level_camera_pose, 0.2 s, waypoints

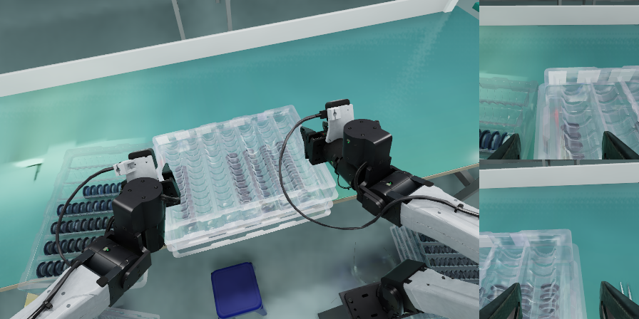R 152 480 410, -27 31 91, 96 4 28, 55. L -217 483 305, -21 32 93, 97 -1 23, 54. Camera 699, -5 82 56, 100 6 0
R538620352473531591596504528055 L446621326479532593597499523054

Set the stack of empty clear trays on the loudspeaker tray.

R538614354475525593596500526055 L444613329476524594597501524055
